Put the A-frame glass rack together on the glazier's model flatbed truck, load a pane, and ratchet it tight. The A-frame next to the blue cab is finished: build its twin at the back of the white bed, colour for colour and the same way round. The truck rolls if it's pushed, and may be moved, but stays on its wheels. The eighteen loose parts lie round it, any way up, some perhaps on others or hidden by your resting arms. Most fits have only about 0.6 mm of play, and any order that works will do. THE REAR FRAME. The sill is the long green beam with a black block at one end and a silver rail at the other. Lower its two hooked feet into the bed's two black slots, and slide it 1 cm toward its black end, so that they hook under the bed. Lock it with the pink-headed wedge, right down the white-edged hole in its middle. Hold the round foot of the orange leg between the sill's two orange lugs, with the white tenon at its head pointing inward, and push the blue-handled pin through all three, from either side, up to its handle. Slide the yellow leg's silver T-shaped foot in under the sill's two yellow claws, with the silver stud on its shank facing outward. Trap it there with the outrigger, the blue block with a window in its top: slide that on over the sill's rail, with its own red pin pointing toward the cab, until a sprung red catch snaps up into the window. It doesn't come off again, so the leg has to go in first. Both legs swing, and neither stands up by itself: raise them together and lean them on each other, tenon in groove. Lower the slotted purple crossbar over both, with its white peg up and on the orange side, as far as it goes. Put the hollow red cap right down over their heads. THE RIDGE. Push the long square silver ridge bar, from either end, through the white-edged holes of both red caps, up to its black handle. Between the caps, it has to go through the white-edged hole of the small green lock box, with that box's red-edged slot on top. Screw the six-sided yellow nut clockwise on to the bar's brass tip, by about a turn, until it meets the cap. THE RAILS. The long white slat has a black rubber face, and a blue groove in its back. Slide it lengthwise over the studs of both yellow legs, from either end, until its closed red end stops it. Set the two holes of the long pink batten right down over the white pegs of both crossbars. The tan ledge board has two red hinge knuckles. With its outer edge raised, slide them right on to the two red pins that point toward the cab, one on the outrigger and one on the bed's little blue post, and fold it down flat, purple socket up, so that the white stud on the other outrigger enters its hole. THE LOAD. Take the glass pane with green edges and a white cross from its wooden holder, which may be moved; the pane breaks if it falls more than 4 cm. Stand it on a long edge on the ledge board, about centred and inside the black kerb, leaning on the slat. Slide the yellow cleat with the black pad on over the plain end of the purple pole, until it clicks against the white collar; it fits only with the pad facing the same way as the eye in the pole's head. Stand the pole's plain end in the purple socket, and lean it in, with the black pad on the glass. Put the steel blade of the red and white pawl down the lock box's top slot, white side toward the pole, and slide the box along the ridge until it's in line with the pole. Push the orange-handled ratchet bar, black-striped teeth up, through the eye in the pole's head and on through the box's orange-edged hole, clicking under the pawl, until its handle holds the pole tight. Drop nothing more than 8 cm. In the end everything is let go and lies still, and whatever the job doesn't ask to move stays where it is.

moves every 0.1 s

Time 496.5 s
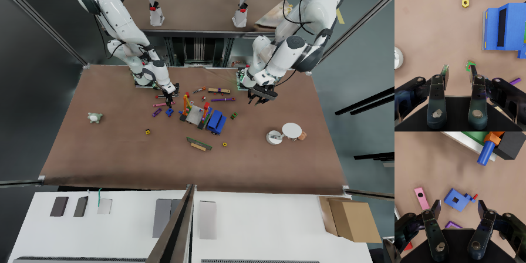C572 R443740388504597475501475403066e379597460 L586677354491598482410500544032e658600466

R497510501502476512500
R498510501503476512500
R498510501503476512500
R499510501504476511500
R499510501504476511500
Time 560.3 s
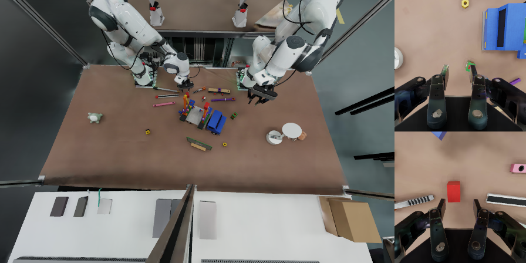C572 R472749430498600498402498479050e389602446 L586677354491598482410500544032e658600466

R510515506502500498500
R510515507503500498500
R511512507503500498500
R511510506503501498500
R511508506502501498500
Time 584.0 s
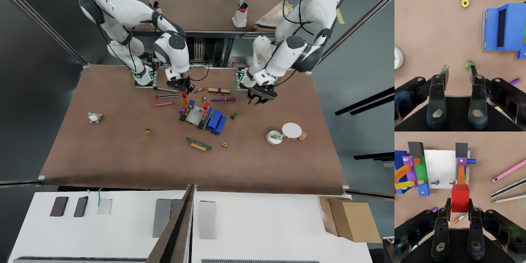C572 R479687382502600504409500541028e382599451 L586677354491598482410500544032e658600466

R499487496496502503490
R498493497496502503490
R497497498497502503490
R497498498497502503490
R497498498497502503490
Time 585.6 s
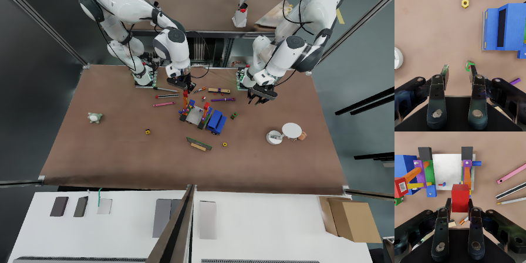C572 R481683381505600498410506544028e382599453 L586677354491598482410500544032e658600466

R484497506491499490490
R482497505490499490490
R481497503489499490490
R481497502489499490490
R481497502490499490490
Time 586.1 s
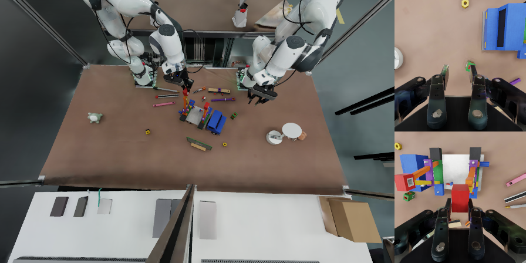C572 R481682383517598489411520541028e380596467 L586677354491598482410500544032e658600466

R482496502490500489490
R483496503490500489490
R483497503490500489490
R483497504489500489490
R482498503489500489490
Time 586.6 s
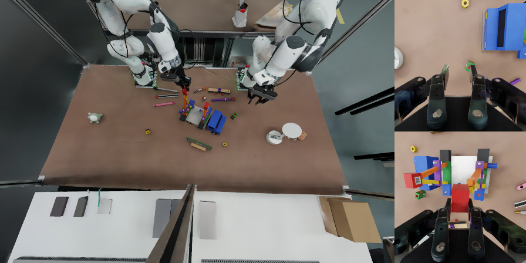C572 R480681384529594480414535538028e378596479 L586677354491598482410500544032e658600466

R482498503489500489490
R481502502492500492490
R482505501494500495490
R483507500495500497490
R486507499496500497490
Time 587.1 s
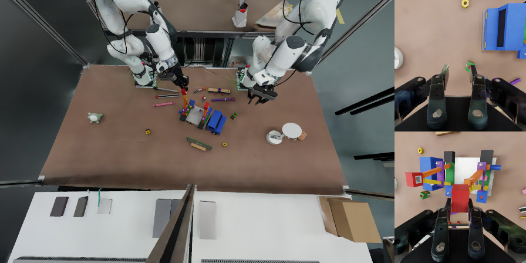C572 R478684385534591475416541536028e376596485 L586677354491598482410500544032e658600466

R487507498497500497490
R489507498497500497490
R490507498497500497490
R491505498497500497490
R492503498497500497490
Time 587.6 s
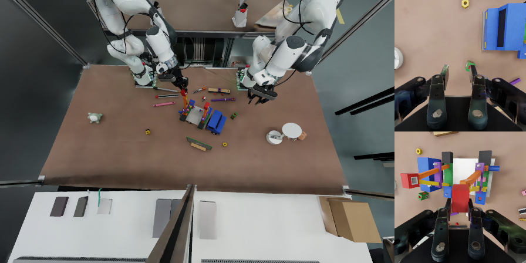C572 R477686385534590475416542536028e376596485 L586677354491598482410500544032e658600466

R492502498498500497490
R493501498498500497490
R493500498498500497490
R493500498498500497490
R492500498498500498490
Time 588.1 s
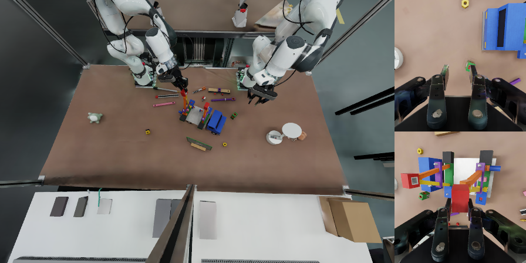C572 R477687385536590474417543535028e376596485 L586677354491598482410500544032e658600466

R492499499
R493497500
R496496501
R498497502
R500498502
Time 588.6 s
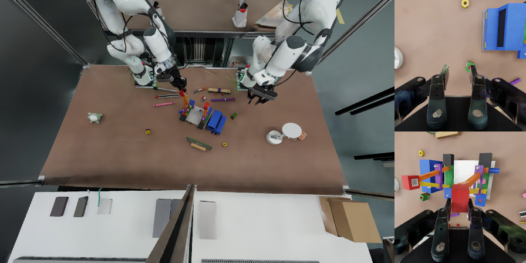C572 R475686385536589472417545535028e375596487 L586677354491598482410500544032e658600466

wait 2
R501502499
R501502499
R501502499
hold
R501501500
R501501500
R501501500
R501501500
R502501499
R502501499
R502501499
R502501499
R502502499
R502504498
R502505498
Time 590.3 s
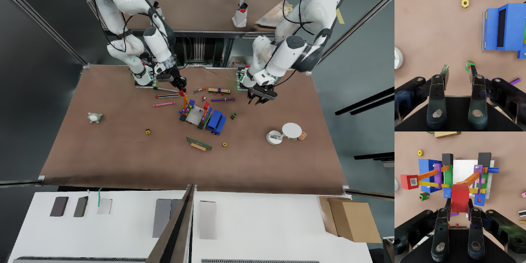C572 R474687385536589473417544535028e375596487 L586677354491598482410500544032e658600466

R503506498
R503506498
R503506497
R503504497
R503502497
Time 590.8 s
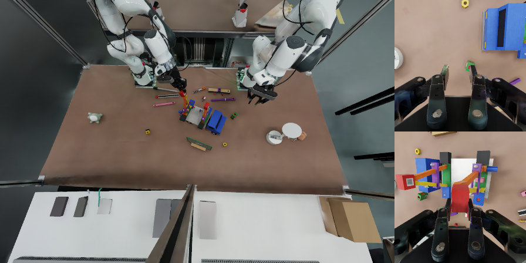C572 R475689385536590475417543536028e376596486 L586677354491598482410500544032e658600466

R503501497
R503500497497500499490
R502500498
hold
R499502500
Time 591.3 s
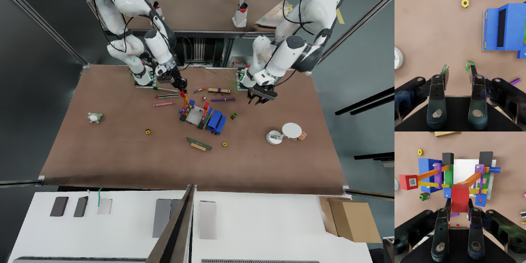C572 R476689385537589473418545535028e376596485 L586677354491598482410500544032e658600466

R498501500
R498501499
R498500499
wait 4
R499499498
R499499497
R499499495
R500500494
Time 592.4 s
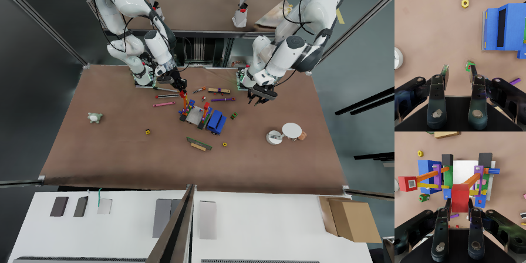C572 R475689384537589472418545535028e376596485 L586677354491598482410500544032e658600466

R502500495502499500490
R504500495503499501490
R506500495505499501490
R507499495506499501490
R508499495508499504490
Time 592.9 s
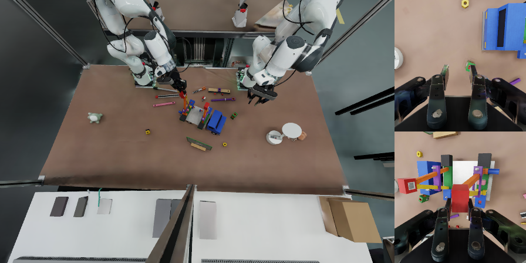C572 R475689383536590474418544536028e376596484 L586677354491598482410500544032e658600466

R508499495510499507490
R508499494511500508490
R509499494511501509490
R509499494511501509490
R509499494511501509490
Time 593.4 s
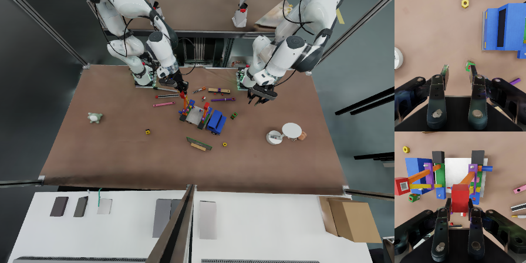C572 R476689382527595483413531539028e379596476 L586677354491598482410500544032e658600466

R508499494510501510490
R508500495509501510490
R508501496508501510490
R507502496508502510490
R506502497508502510490
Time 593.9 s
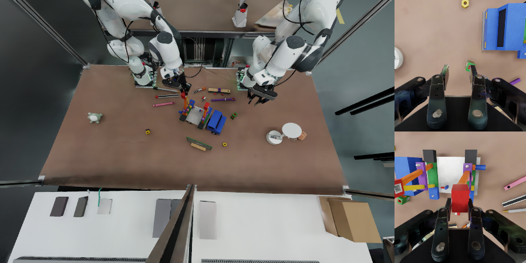C572 R477689382515598490411518541028e380596466 L586677354491598482410500544032e658600466

R506503497508502511490
R506505498508501510490
R506507498507501509490
R506509499507501508490
R505510500507501508490
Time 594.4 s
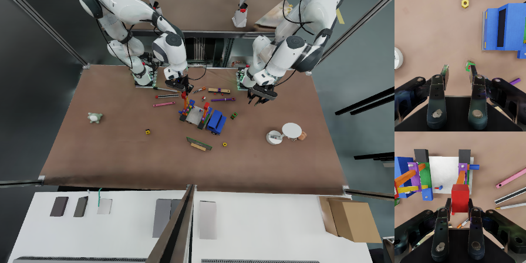C572 R478688381505600495409507542028e381598457 L586677354491598482410500544032e658600466

R504511501506502507490
R504511501504502505490
R504511501503501504490
R503511502503501503490
R502511502503501503490
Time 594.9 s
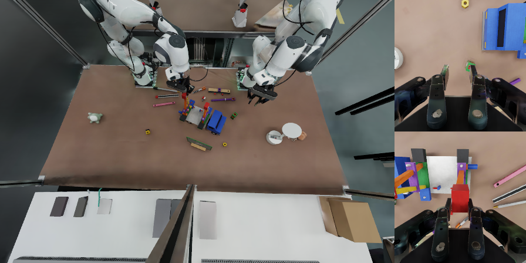C572 R478688381502600498409503542028e382599453 L586677354491598482410500544032e658600466

R502511502503501503490
R502511502503501503490
R502511502503501503490
R501510504503501503490
R500510506503501503490
R499509507503501503490
R498509509503501503490
R497509507503501503490
R497509505503501503490
R496509503503501503490
R495509501503501503490
R498509500503501503490
R500509499503501503490
R501509501502501503490
R502509502502501502490
R503509504502501502490
R504509506502501502490
R502509505502501502490
R499509504502501502490
R501511503502501502490
R502513502502501502490
R502513502502501502490
R502513502502501502490
R502513502502501502490
R502513502502501502490
R502513502502501502490
R502513502502501502490
R502513502502501502490
R502513502502501502490
R502505502502501502490
R502497502502501502490
R502489502502501502490
R502481502502501502490
R502482502502501502490
R502486503502501502490
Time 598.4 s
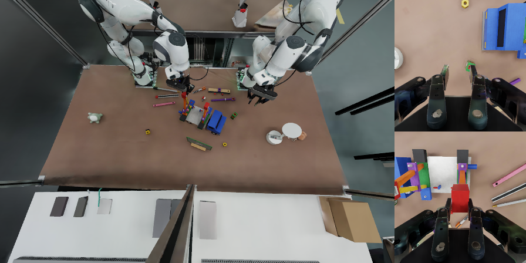C572 R478686380501600498409502542028e382599452 L586677354491598482410500544032e658600466

R502492504502501502490
R501496504502501502490
R501497504502501502490
R501497504502501502490
R502497503
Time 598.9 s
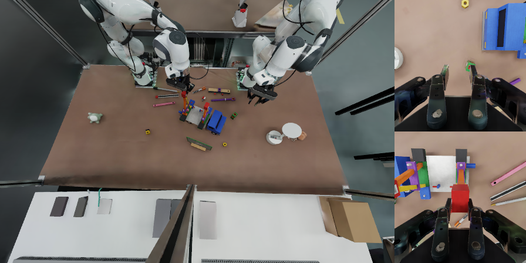C572 R478684381500600499409501542028e382599452 L586677354491598482410500544032e658600466

R503498501
R502500499
R500501497
R499502497
R499501498
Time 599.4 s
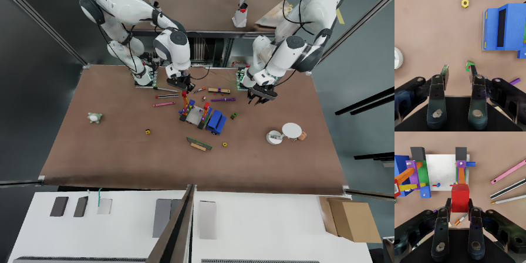C572 R479684381500600501410500543028e383599451 L586677354491598482410500544032e658600466

hold
hold
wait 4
R497498500498500497490
R496497501496500495490
R496497502494500492490
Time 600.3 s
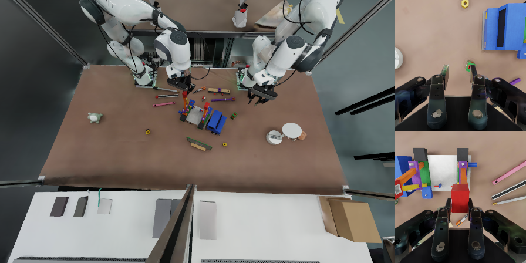C572 R480683381501600500410501543028e383599451 L586677354491598482410500544032e658600466

R492497505493499490490
R487497507492499490490
R483496507491499490490
R481497506490499490490
R481497505490499490490
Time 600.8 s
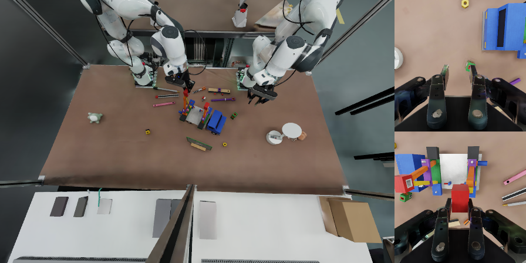C572 R482682382513599493411515542028e381597461 L586677354491598482410500544032e658600466

R480499504490499491490
R481499504490500491490
R482499504490500490490
R483499504490500490490
R482499504490499490490
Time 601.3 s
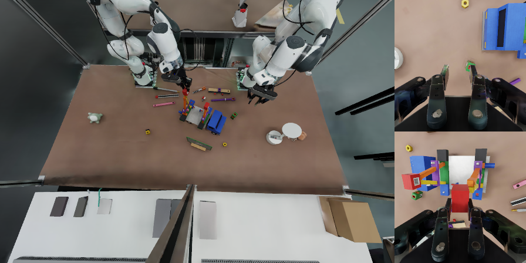C572 R480681383525595483413530539028e379596475 L586677354491598482410500544032e658600466

R482500504490499490490
R481501504489500490490
R481501504489500490490
R481506504492500493490
R481509503494501496490
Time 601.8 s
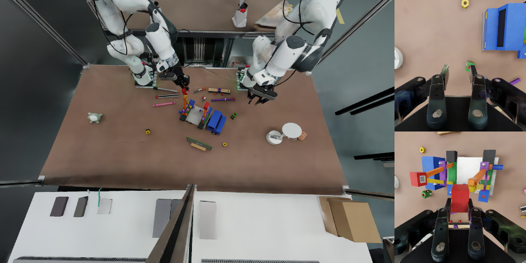C572 R479681384535591476416542535028e376596483 L586677354491598482410500544032e658600466

R482510501495501497490
R485510500496501498490
R486510499497500498490
R487510499497500498490
R489510499497500498490
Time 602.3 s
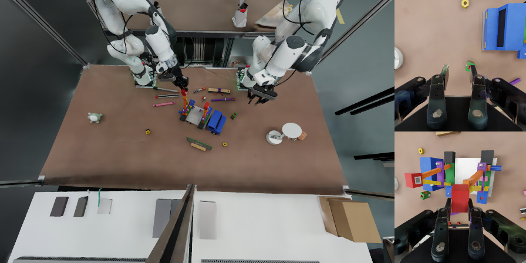C572 R478685385535590475417543535028e375596484 L586677354491598482410500544032e658600466

R489509499497500498490
R490507499497500498490
R491505499498500498490
R491503499
R492503498
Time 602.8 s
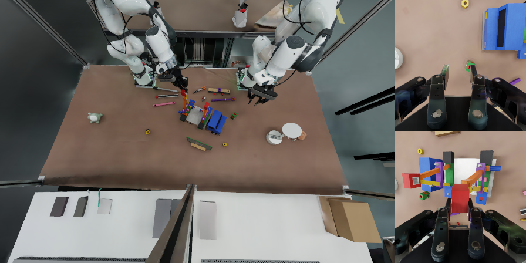C572 R477686385536590474417543535028e375596484 L586677354491598482410500544032e658600466

R492503498
R491502498
R492501499
R493498499
R494497499
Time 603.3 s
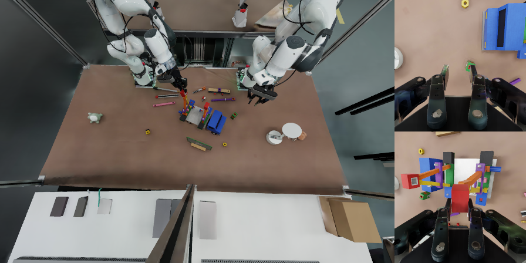C572 R476687385537589474417545535028e375596485 L586677354491598482410500544032e658600466

R496497499
R498498499
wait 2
R501502500
R502502501
R502502501
R502502501
R502502501
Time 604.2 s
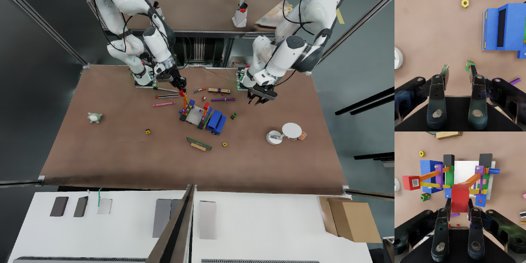C572 R475686384537589472418545534028e375596487 L586677354491598482410500544032e658600466

R502501501
R502501500
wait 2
R502500499
R502500499
R502500500
R502501499
R502503499
R502505499
R503506499
R503507499
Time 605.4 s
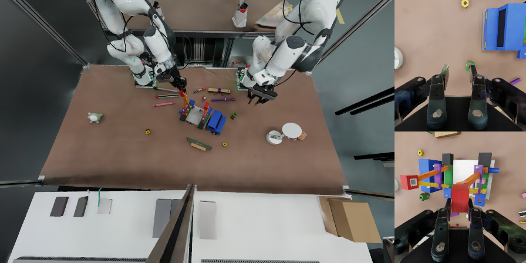C572 R475687385536589473417544535028e375596487 L586677354491598482410500544032e658600466

R502508498
R502506498
R502504497
R502503497
R502502497
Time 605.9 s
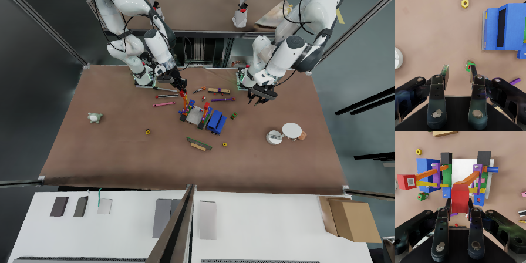C572 R475689385536590474417544535028e376596486 L586677354491598482410500544032e658600466

R502502497
R502502497
R502502498
R501502499
hold
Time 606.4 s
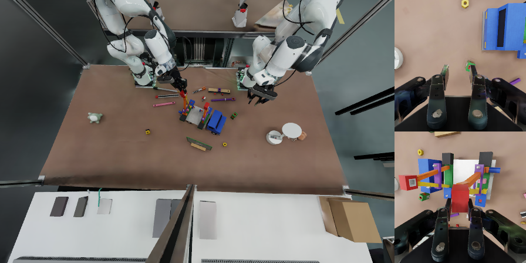C572 R475689384537589473418545535028e376596485 L586677354491598482410500544032e658600466

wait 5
R499500499
R499500497
R499500496
R499500494
R500500494501500500490
R501501493503500501490
R503500493504500501490
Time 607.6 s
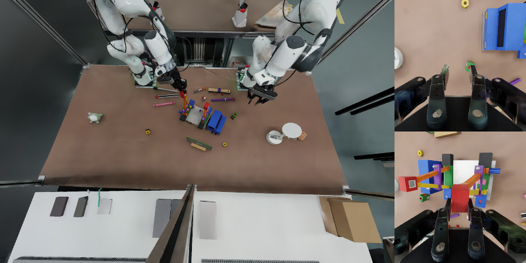C572 R475689384537589473418545535028e376596485 L586677354491598482410500544032e658600466

R504500492506500501490
R506498493508499504490
R506497493509499507490
R507497493510500509490
R507497493510501510490
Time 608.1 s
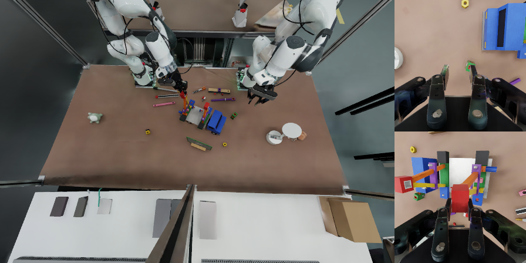C572 R476690383532593480415538537028e377596479 L586677354491598482410500544032e658600466

R508498493511502510490
R507498493511502511490
R506499494510502511490
R505500494508502511490
R505501495507503511490
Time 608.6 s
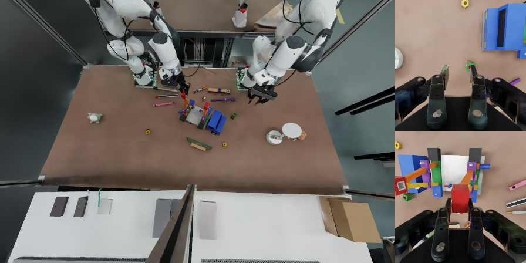C572 R477689382521597489411524539028e379596470 L586677354491598482410500544032e658600466

R504502496507503512490
R503502496507503512490
R503503496507503512490
R503505496507503511490
R503507497507503510490
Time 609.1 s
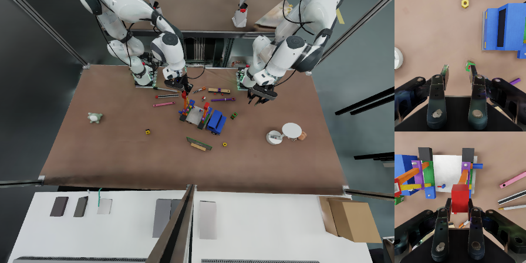C572 R478689382510599494409512541028e381597461 L586677354491598482410500544032e658600466

R502508498506503510490
R502510499506502510490
R502510500505502508490
R502510500504503506490
R501511500503503505490
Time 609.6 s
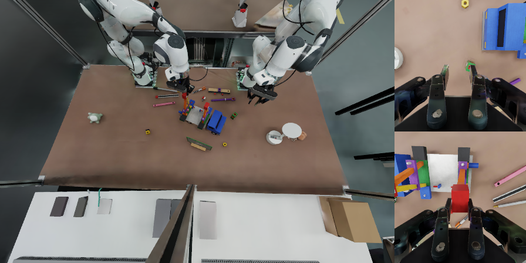C572 R479688381503600499409504541028e382599453 L586677354491598482410500544032e658600466

R501511501502503504490
R500507499501503504490
R499502497499503503490
R500498497499502503490
R500495498
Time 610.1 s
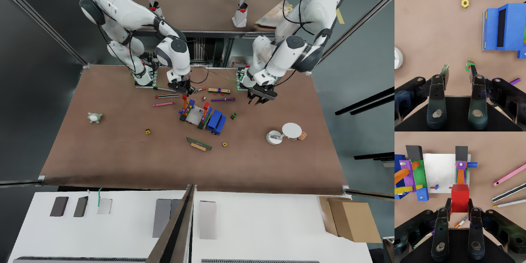C572 R479692381500600500409500542028e383600450 L586677354491598482410500544032e658600466

R500495499
R500497499
hold
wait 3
R499504500
R498508500
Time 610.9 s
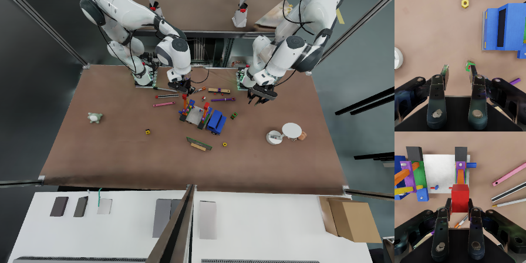C572 R479691381499600500410499543028e383600449 L586677354491598482410500544032e658600466

R498511501
R497513501
R497511501
R498511501
R498510500
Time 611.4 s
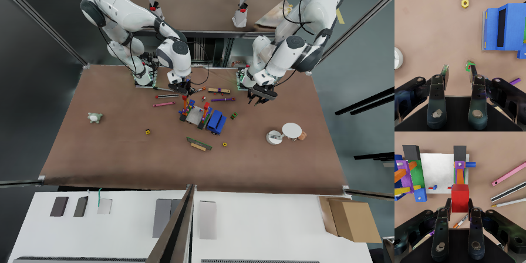C572 R478693381499600502409498542028e383600448 L586677354491598482410500544032e658600466

R498511501
R498511501
R497512501
R497512501
R497510501
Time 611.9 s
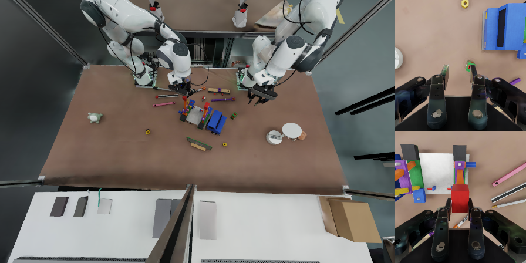C572 R478696382499600502409498542028e383600448 L586677354491598482410500544032e658600466

R497508501
R497507501
R497507501
R497507501
R497507501
R496507502
